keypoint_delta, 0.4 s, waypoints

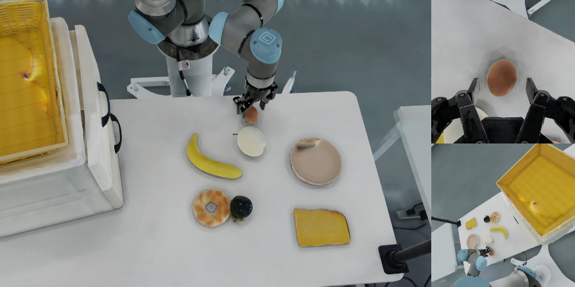R 140 956 605, 0 100 -1, 89 0 46, 67. Camera 999, 2 89 45, 100 -3 0

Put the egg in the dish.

R499520500503499502495500498
